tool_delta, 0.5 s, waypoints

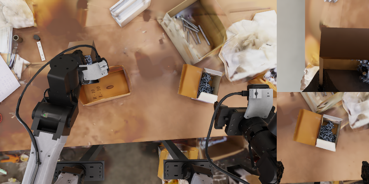R 278 550 -17, -1 87 48, 100 1 0, 94. L -172 618 145, -4 65 76, 11 76 -64, 3. Camera 857, 3 100 4, 100 -3 0

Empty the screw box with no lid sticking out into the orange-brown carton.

R500500500 L504482499508502498497
